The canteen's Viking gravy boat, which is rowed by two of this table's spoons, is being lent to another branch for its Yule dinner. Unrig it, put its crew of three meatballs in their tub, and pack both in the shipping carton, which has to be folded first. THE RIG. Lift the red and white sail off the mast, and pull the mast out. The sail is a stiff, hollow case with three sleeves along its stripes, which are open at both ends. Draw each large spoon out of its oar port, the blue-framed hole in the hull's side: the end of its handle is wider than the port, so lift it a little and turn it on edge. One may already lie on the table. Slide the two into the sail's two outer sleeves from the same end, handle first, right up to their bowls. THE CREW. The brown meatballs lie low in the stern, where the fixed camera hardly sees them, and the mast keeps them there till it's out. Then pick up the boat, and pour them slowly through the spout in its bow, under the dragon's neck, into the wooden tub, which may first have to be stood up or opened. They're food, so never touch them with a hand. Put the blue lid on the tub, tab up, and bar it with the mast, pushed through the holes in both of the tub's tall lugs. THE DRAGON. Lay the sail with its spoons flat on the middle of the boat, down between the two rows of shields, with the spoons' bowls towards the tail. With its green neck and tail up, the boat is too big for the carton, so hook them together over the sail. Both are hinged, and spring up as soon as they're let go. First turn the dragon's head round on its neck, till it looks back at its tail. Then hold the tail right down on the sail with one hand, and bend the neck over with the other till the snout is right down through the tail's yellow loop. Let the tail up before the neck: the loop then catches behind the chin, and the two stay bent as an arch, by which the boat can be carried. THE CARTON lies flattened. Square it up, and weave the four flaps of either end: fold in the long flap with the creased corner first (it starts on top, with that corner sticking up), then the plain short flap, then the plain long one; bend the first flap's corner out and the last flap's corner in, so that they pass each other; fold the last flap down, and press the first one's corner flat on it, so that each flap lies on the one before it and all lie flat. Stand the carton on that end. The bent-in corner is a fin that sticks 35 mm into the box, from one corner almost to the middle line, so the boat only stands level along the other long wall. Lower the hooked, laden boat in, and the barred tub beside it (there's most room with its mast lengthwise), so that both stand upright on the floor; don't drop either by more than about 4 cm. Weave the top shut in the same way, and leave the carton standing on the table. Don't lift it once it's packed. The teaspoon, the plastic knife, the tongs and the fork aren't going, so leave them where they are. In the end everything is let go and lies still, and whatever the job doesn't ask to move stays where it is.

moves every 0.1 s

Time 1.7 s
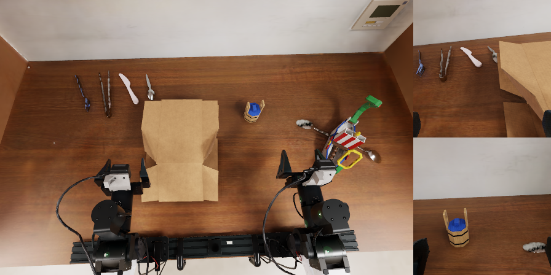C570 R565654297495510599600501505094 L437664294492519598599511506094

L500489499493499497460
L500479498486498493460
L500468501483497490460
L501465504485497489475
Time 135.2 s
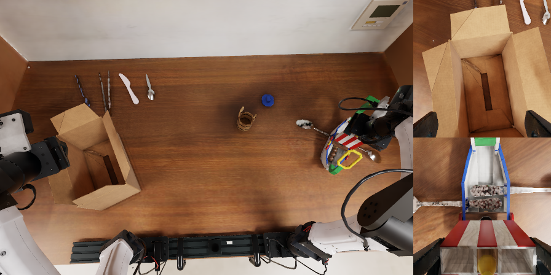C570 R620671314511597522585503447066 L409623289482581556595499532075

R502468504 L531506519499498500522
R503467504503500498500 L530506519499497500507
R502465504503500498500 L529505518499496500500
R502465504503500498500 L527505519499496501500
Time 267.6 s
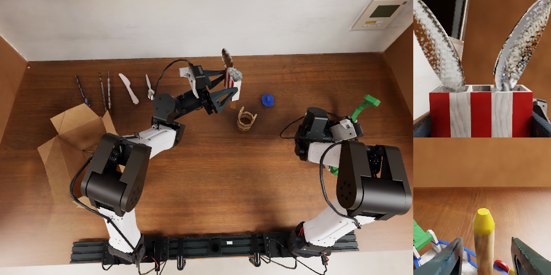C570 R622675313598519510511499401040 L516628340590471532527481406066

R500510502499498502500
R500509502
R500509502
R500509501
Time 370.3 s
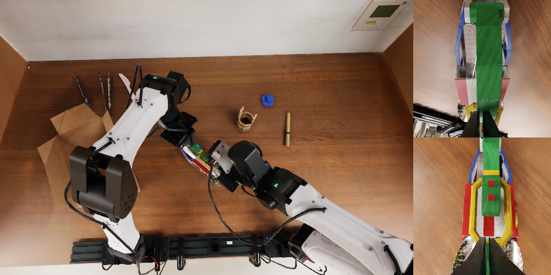C570 R505673292450579535560503580004 L485672307534591476563498578004

L507515491495502501500
R500493501 L507515491495502501500
R500486501 L507515491495502501500
R499478501 L507515491495502501500
R499472502 L507515491495502501500
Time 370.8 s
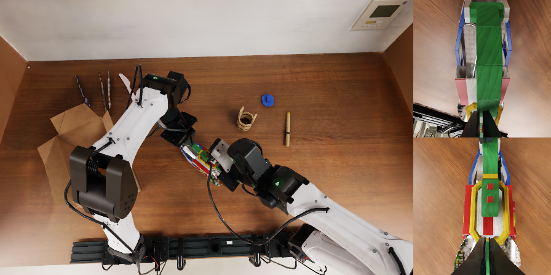C570 R506669292451580534561503579004 L485672307534591476563498578004

R512474508501504501500 L507515491495502501500
R525478515502508501500 L507515491495502501500
R535483519501511501500 L507515491495502501500
R526488514501508501500 L507515491495502501500
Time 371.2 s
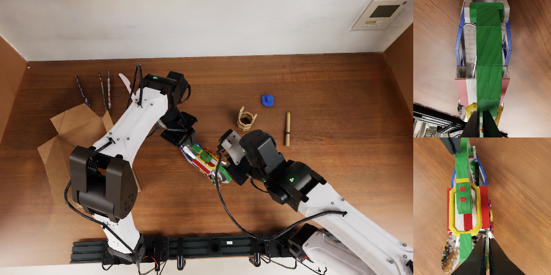C570 R513663296455580540568502573004 L485672307534591476563498578004

R526487514501507501500 L507511491495502501500
R530487515501508500500 L507508491495502501500
R535484518501509501500 L508505493495502500500
R523486512501505501500 L508505493496502500500
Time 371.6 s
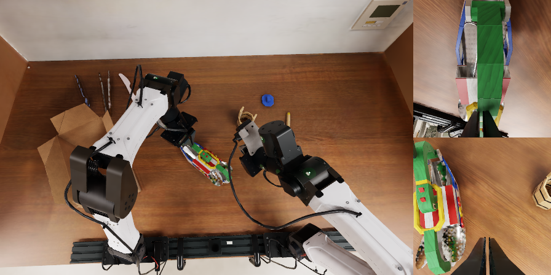C570 R524660302461580546577502563004 L485672306534591475563498578004

R523487512501505502500 L508502494496502500500
R527487513501506502500 L507499495497502500500
R534486517501509501500 L507496497
R522487511501505501500 L507496500
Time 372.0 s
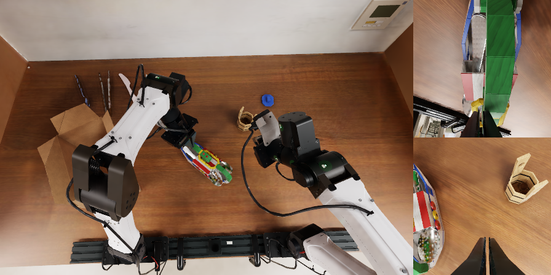C570 R535657307467580550584501554004 L485671304533590471563502577004

R520491516501506502500 L505492503
R522496522501508502500 L504488504
R527499528501511501500 L503484506
R517500521501507501500 L503488506
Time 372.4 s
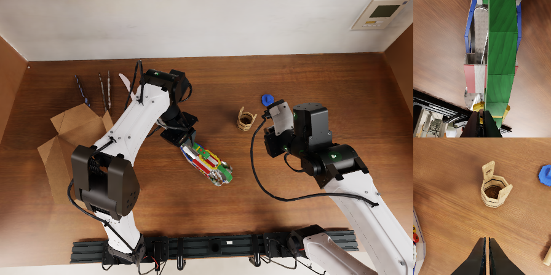C570 R543656314472579555590501544004 L485668304533590470564503577004

R514504524502508501500 L503492510506504501500
R513507532503511502500 L502495514509507503500
R517513538502515502500 L499494517512509505500
R514511526500512501500 L499496513510507505500
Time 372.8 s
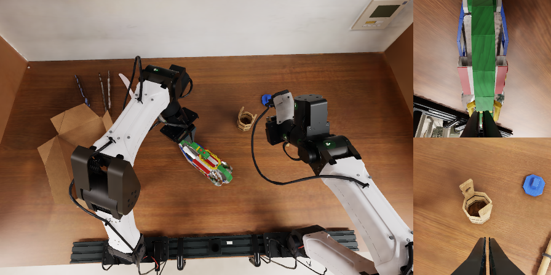C570 R546658324476576560594501535004 L485666307530592474567499575004

R515511526501513501500 L499496514511508505500
R515509533503514501500 L499495516512509505500
R518514539502517501500 L499493520514510506500
R515514527500513501500 L499494516512509505500
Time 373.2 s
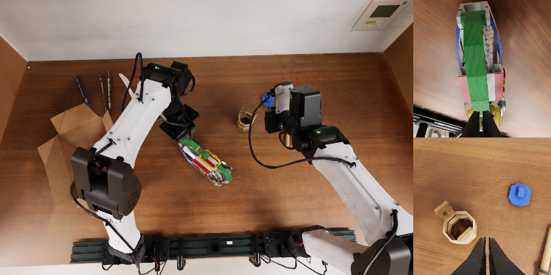C570 R549662334484574565597501523004 L484665310524595480572497569004

R516514528501514501500 L499495517512509505500
R517512533503515501500 L499495518513509506500
R519517539503517501500 L499493520515510506500
R517515526501513500500 L500494516512509505500
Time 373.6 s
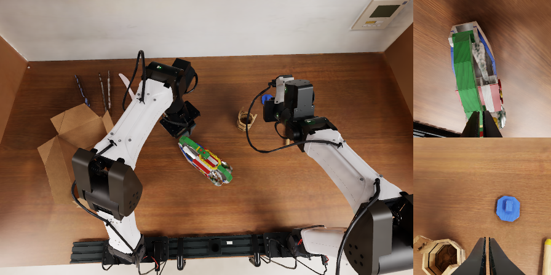C570 R552666344492571569599501511004 L483666314518597487577494563004

R517520523500511500500 L499492516512509505500
R517523525501510500500 L499490519514509506500
R518531530501510501500 L499489521516510506500
R515527519499508500500 L499489517513509505500
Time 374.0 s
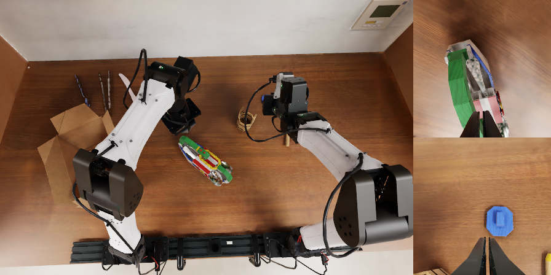C570 R556673352498570571600501502004 L482666318513599494582492556004

R515529515499505500500 L498488516513509505500
R515530516500503500500 L498486518515509505500
R517540518 L499484520517510506500
R512536510497501500500 L499484514514509505500
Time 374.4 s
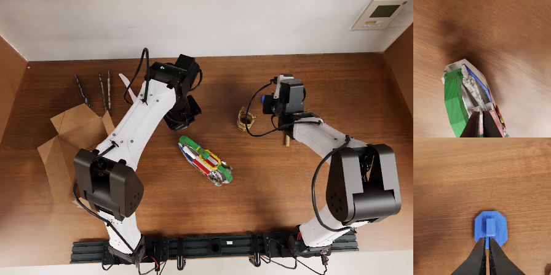C570 R560683358501570572600502497004 L481666323508600503587491549004

R506521505 L497482515516510507500
R502506503 L495480519519512508500
R502503502 L494479521521515509500
R502503502 L492479521521516510500
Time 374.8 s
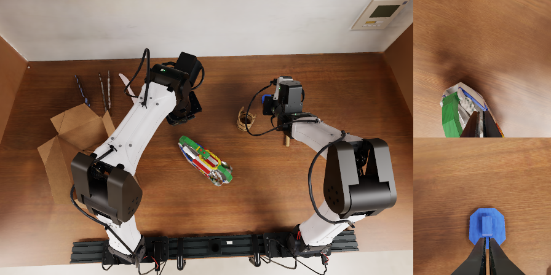C570 R561685358501570571600501497004 L480664329504598518592489538004

R502503502 L491479521521516511500
R502504502 L491479521521516512500
R502503502 L492479519520515512500
R502504502 L493480516518514511500
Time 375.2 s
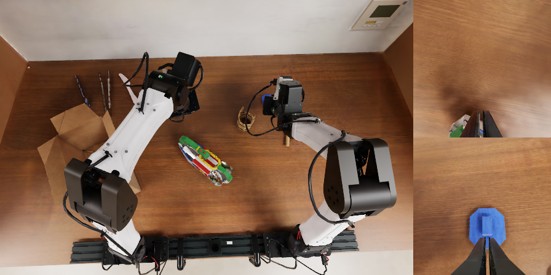C570 R561685358501570571600501497004 L478662337500593536597491522004

R502503502 L494481512516512510500
R502503502 L496482507511508507500
R502503502 L497482506510507506500
R502503502 L498481508511506505500
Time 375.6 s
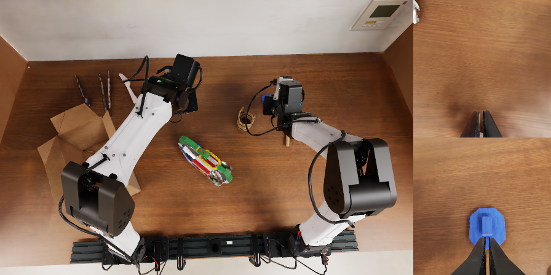C570 R561685358501570571600501497004 L477661340498590544599496513004

R502503502 L497481508512507505500
R502504501 L497480508512507505500
R501504500 L497480508511507505500
R499503500 L498481505509505504500
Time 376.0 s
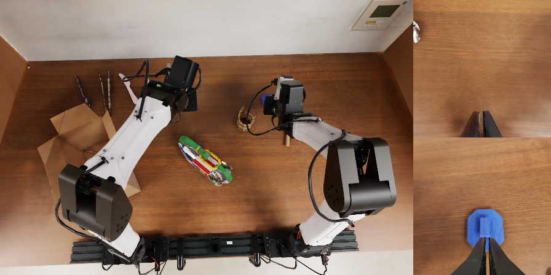C570 R562685359501570571600502497004 L477660343499586551600498505004

R499502500 L498483502507503503500
R499502500 L499483501506501502500
R499502500 L499483502506500501500
R499502500 L500482502506500501500
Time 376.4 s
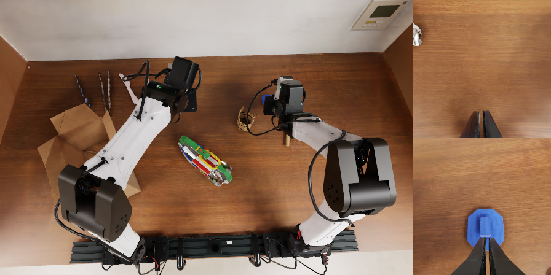C570 R562686359501570571600502497004 L477661343498586552600500504004

L500483502506500500500
L500483502506500500500
L500483501506500500500
L500483501506500500500
L500483501506500500500
L500482501506500500500
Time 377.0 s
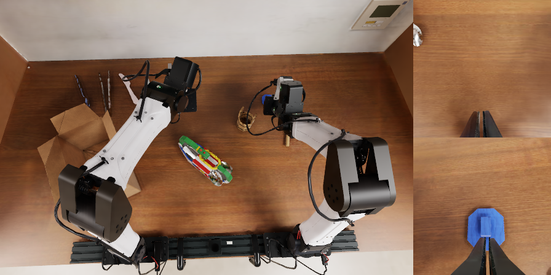C570 R561686359501570571600502498004 L477661343498586552600500504004

L500482501506500500500
L500482501506500500500
L500483501506500500500
R500510506500500500536 L500483501505500500500
R500517511500500500536 L500482501506500500500
R501521509499500500517 L500482502506500500500
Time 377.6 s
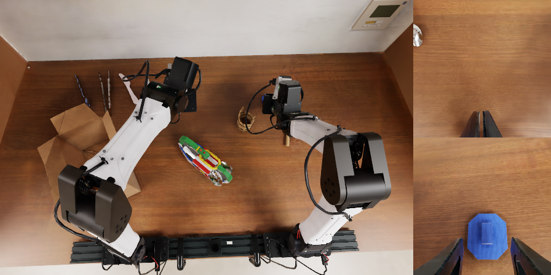C570 R561689361500570572600502498040 L477661343498585552600500504004

R501519507 L500483501505500500500
R502513507 L500482501506500500500
R502510508 L500482502506500500500
R503508505 L500482501506500500500
